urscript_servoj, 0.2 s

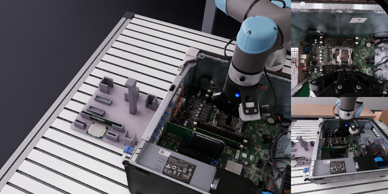R joints 63 -99 140 -131 -90 -27, 356 -33 80, 0 0 -100, 0 100 0, 0. Camera 950 -21 828, -58 -27 -77, -41 91 0
servoj([1.0999, -1.7294, 2.4361, -2.2868, -1.5749, -0.4717])
rq_move(255)

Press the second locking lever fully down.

servoj([1.0767, -1.6987, 2.4484, -2.3277, -1.5737, -0.4917])
